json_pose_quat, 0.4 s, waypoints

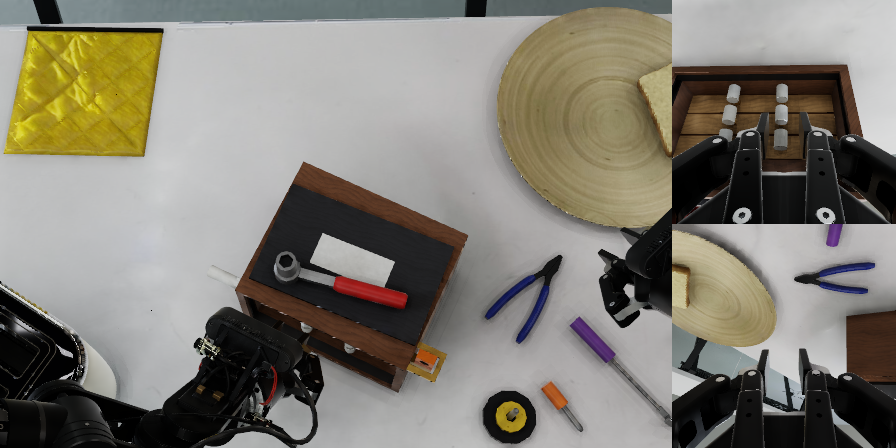R 411 -296 191, 53 23 -82, -63 75 -20, 29. L 353 50 83, 53 -31 -79, 49 87 -2, 29. Camera 101 5 1175, 33 -1 -94, -3 -100 0
{"right": {"position": [0.411, -0.296, 0.191], "rotation": [0.301, -0.354, 0.885, 0.007], "gripper": 0.029}, "left": {"position": [0.353, 0.050, 0.083], "rotation": [0.312, 0.238, 0.915, -0.090], "gripper": 0.029}}

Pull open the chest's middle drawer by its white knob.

{"right": {"gripper": 0.030}, "left": {"position": [0.359, 0.043, 0.083], "rotation": [0.316, 0.224, 0.919, -0.077], "gripper": 0.030}}
